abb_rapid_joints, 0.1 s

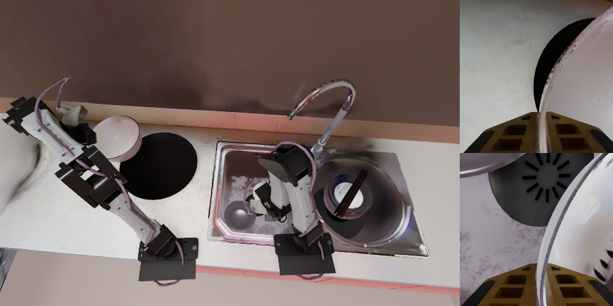R joints 33 123 12 36 15 -52, 181 -165 72, 34 -8 -94, 93 -10 35, 5. L joints 48 113 116 -84 26 41, 319 477 419, 40 -20 -89, 4 -97 23, 5. Camera -163 36 1095, 52 -3 -85, -4 -100 1
T_ROB_R: MoveAbsJ [33.0,123.2,11.6,36.0,14.9,-52.2], vmax, fine, tool0;
T_ROB_R: g_MoveTo 4.8;
T_ROB_L: MoveAbsJ [47.8,113.1,115.7,-84.5,25.6,40.7], vmax, fine, tool0;
T_ROB_L: g_MoveTo 4.5;

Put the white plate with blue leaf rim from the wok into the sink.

T_ROB_R: MoveAbsJ [33.3,127.5,11.3,45.6,16.4,-52.0], vmax, fine, tool0;
T_ROB_R: g_MoveTo 0.0;
T_ROB_L: g_MoveTo 0.0;
